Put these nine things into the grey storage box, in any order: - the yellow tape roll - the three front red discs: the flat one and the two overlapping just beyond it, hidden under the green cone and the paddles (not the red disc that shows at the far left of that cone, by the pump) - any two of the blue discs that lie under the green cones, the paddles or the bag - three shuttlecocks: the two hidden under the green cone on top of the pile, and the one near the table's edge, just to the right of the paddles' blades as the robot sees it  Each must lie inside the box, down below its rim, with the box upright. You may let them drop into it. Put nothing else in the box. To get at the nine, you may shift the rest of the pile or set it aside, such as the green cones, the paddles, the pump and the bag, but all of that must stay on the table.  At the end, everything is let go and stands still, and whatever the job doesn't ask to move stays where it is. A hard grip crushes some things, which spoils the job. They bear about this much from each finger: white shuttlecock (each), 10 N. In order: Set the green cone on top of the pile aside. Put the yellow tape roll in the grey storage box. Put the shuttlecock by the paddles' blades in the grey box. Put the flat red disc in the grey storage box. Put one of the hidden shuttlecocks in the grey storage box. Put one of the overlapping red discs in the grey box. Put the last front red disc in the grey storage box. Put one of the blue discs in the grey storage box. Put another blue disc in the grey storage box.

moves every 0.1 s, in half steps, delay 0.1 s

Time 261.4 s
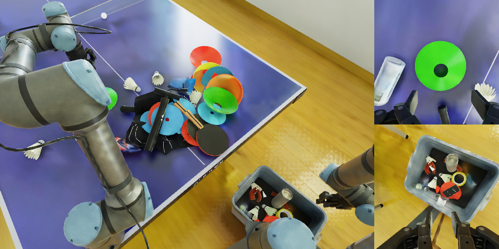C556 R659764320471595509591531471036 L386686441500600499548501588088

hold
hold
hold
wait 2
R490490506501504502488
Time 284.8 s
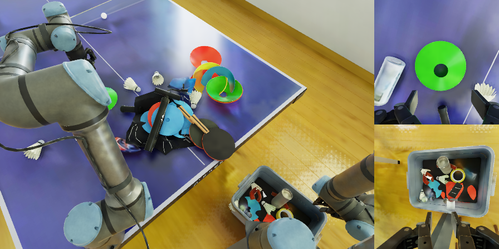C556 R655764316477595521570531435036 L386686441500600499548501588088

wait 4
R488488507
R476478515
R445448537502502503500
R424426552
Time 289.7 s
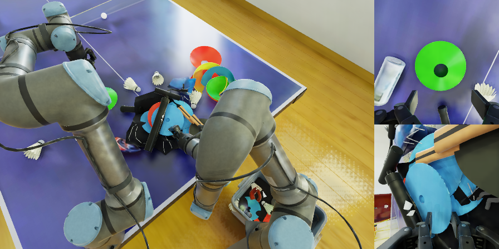C556 R485718386447550569537586466036 L386686441500600499548501588088

R496506505502500499464
R500500500500500500466
R499500498500500500480
R499500498500500500481
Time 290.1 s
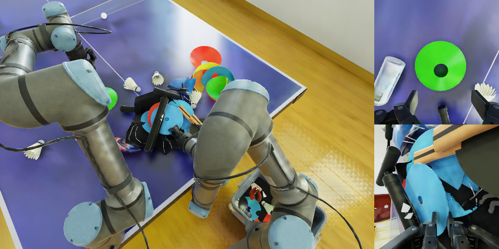C556 R485719387447550569537586466019 L386686441500600499548501588088

R500500500500500500481
hold
hold
hold
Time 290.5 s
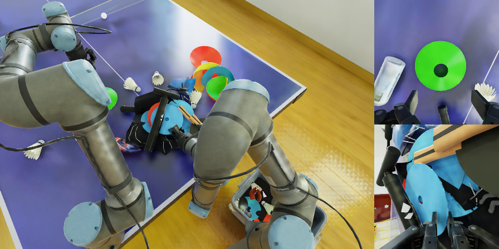C556 R485719387447550569537586466019 L386686441500600499548501588088

hold
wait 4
R510494486
R519488474
R531478459
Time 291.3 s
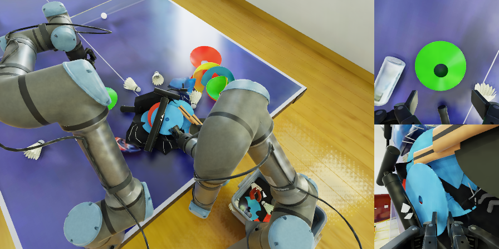C556 R487718385448550569538586466018 L386686441500600499548501588088

R532472454499500498490
R537466451496500498484
R536466449494500494485
R544456442489500493487
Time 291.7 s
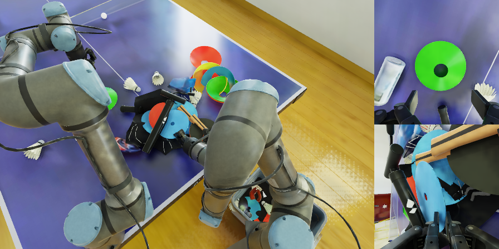C556 R494712375449554567540584463010 L386686441500600499548501588088

R550448433485500488489
R556436427479500485491
R556434427477500482493
R542444443480500487495
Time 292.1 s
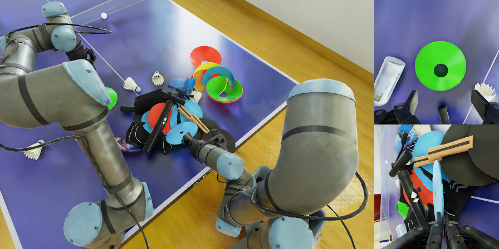C556 R503703364455565560547575454003 L386686441500600499548501588088

R529460460486498490500
R513484483493498497500
R503490493
hold
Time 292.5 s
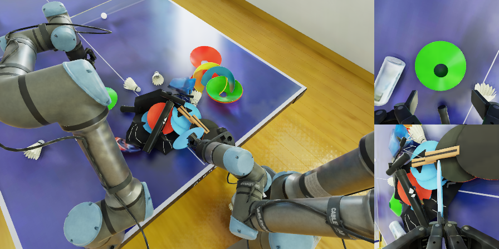C556 R506698359457571556550570450003 L386686441500600499548501588088

hold
hold
hold
hold
R506486491498500497498
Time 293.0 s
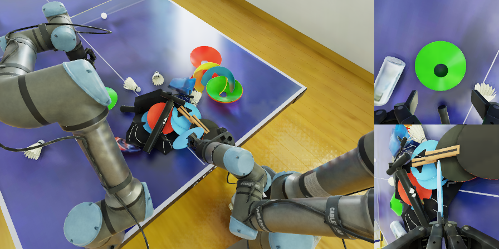C556 R507698359457571556550570450003 L386686441500600499548501588088

R514472484494500494498
R538436467487500491498
R558412457483502487498
R598406464480502487498
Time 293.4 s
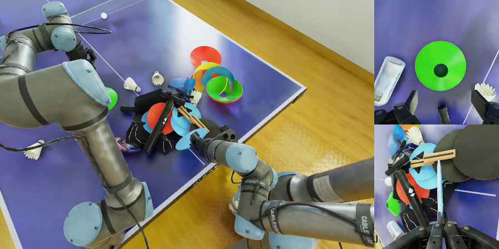C556 R513689354461577551554564445003 L386686441500600499548501588088

R623420482480504487498
R651458514485506491498
R652482532490506495498
R659508547492506495498
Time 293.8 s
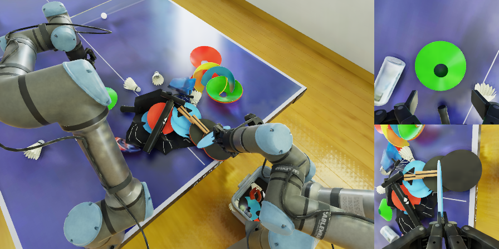C556 R541679355469584543556553437003 L386686441500600499548501588088

R656512546492506495498
R655522537492508495498
R655532528492508495498
R654552508492508495498
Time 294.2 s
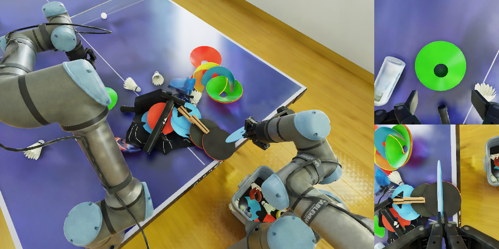C556 R570684361473587540554548431003 L386686441500600499548501588088

R648566495492506495498
R636584472492506498498
R627594458492506498498
R612606441493508497498
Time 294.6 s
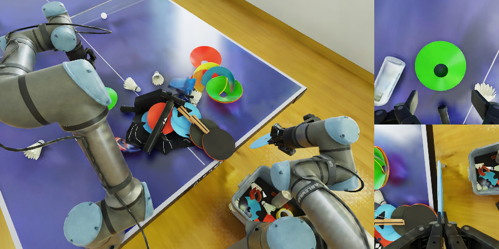C556 R592697358476590537552544427003 L386686441500600499548501588088

R603610435493508497498
R597612429493506497498
R599612428492506498498
R596612428493506497498
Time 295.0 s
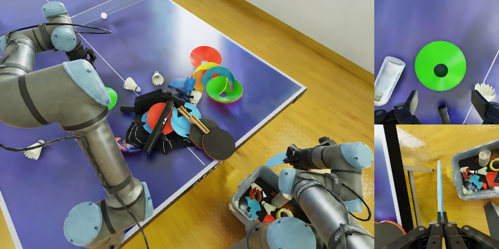C556 R611717345480592535550540423003 L386686441500600499548501588088

R596614428493508497498
R596614428493506497498
R596614428493506500498
R596612428493506500498
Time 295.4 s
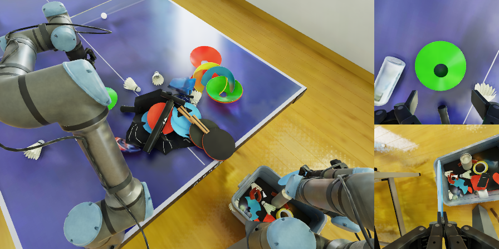C556 R629738332483593531547536420003 L386686441500600499548501588088

R596610430494506499498
R592606433493506497498
R587602436493506497498
R565574452496504498498
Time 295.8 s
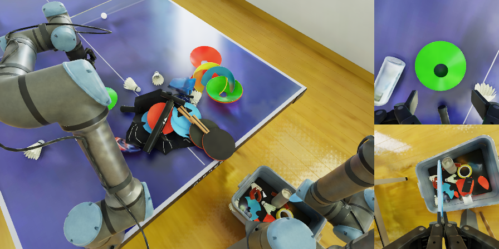C556 R646758320485595528544532416003 L386686441500600499548501588088

R544550468
R519520488500502500534
R507510496500502500534
R501500502500500500532
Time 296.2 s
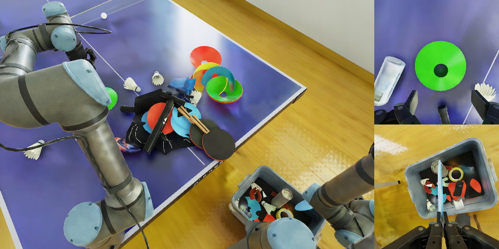C556 R652764316486595528543531415017 L386686441500600499548501588088

R500500500500498500519
R500500500500500500507
hold
hold
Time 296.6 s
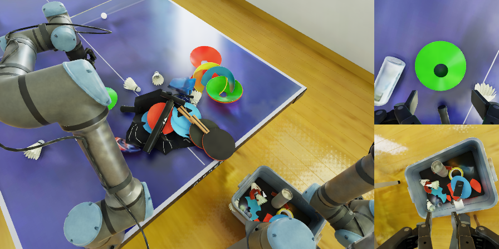C556 R652764316486595528543531415036 L386686441500600499548501588088

hold
hold
hold
hold
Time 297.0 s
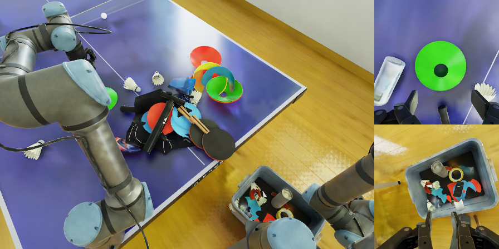C556 R652764316486595528543531415036 L386686441500600499548501588088

hold
hold
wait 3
R500486500498500501540
R500470500498500501540
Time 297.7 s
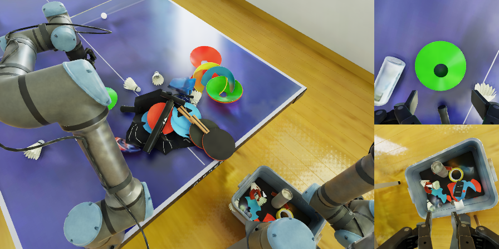C556 R651763316485595527543531415044 L386686441500600499548501588088

R501438502500500500540
R501416502502500499537
R501402502502500499525
R501400502502500499512
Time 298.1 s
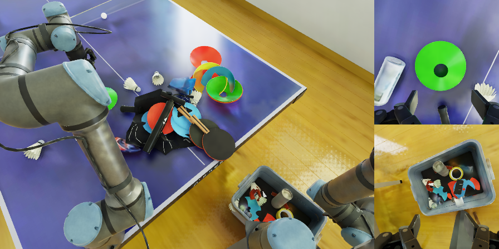C556 R651751316485595527543531415087 L386686441500600499548501588088

R502422503
R504442502
R504474502
R503488501
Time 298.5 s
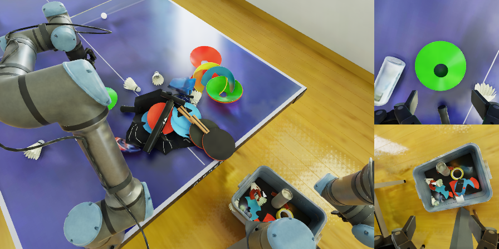C556 R651739316486595528543531415088 L386686441500600499548501588088

R502498503
hold
hold
hold
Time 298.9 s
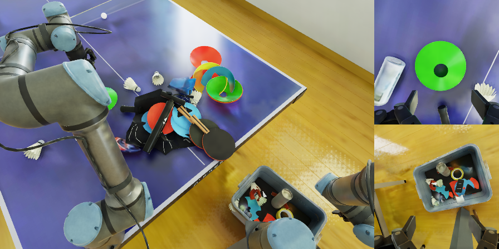C556 R651739316486595528543531415088 L386686441500600499548501588088

hold
hold
hold
hold
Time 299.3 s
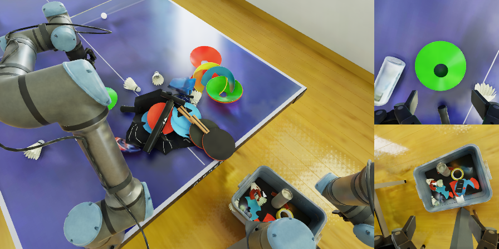C556 R652739316486595528543531415088 L386686441500600499548501588088

hold
hold
hold
hold
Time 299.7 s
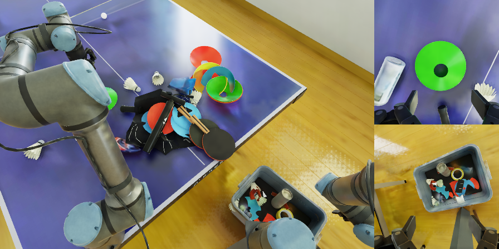C556 R652739316486595528543531415088 L386686441500600499548501588088

done
